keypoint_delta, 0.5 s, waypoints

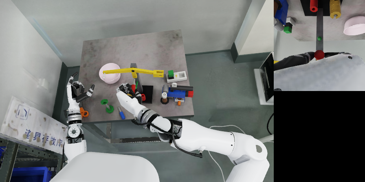R -125 718 380, 10 64 76, -99 1 12, 16, tips -38 130 188, -45 166 207, -50 121 152, -70 125 143, -91 130 136. L -367 756 476, 64 -35 68, -75 -13 64, 100, tips 19 64 198, 18 194 209, 33 118 159, 55 122 155, 77 127 151. Camera 908, -13 88 46, 99 15 0

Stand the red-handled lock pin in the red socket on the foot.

R522501508469549451491530468t500500500i500500500
